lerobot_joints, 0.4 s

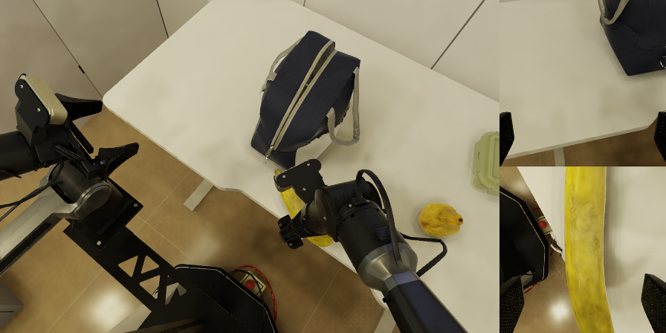R joints 49 97 -61 -2 49 -16, 219 -52 83, 13 12 -98, 91 -41 7, 85. L joints -3 -2 -29 -5 65 6, 99 288 217, 85 -11 -52, -16 -99 -5, 100. Camera 31 -55 657, 32 25 -91, 62 -78 0
{"right_j1.pos": 49.3, "right_j2.pos": 97.5, "right_j3.pos": -60.7, "right_j4.pos": -2.1, "right_j5.pos": 48.8, "right_j6.pos": -15.6, "right_grip.pos": 85, "left_j1.pos": -3.4, "left_j2.pos": -1.7, "left_j3.pos": -28.6, "left_j4.pos": -4.6, "left_j5.pos": 65.1, "left_j6.pos": 6.4, "left_grip.pos": 100}

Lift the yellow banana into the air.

{"right_j1.pos": 51.4, "right_j2.pos": 108.0, "right_j3.pos": -61.1, "right_j4.pos": -9.1, "right_j5.pos": 44.9, "right_j6.pos": -7.6, "right_grip.pos": 64, "left_j1.pos": -3.4, "left_j2.pos": -1.7, "left_j3.pos": -28.6, "left_j4.pos": -4.6, "left_j5.pos": 65.1, "left_j6.pos": 6.4, "left_grip.pos": 100}
